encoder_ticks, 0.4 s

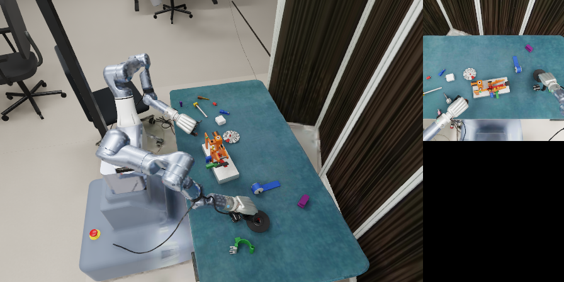R joints 58 -66 -10 -86 -36 34 -19, 433 -343 69, -26 30 -92, 96 16 -22, 56, tips -25 89 117, -39 135 135, -34 78 77, -48 82 64, -65 80 58. L joints -21 -80 -5 -105 92 50 81, 313 199 70, 38 20 -90, 51 -86 3, 31, tips -5 98 117, 12 121 146, 13 82 71, 32 78 72, 49 80 66. Camera 225 -829 1142, 12 65 -75, 98 -19 -1
2708,1302,1935,1072,1635,2438,1835,56,-25,89,117,-39,135,135,-34,78,77,-48,82,64,-65,80,58,1810,1142,1990,850,3095,2617,2972,31,-5,98,117,12,121,146,13,82,71,32,78,72,49,80,66

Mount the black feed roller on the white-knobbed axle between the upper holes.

2710,1302,1934,1070,1636,2439,1834,62,-25,90,117,-39,135,135,-34,78,77,-48,82,64,-65,80,58,1839,1180,2009,901,3140,2668,2880,46,-5,96,120,12,124,147,13,82,71,32,78,72,49,80,66
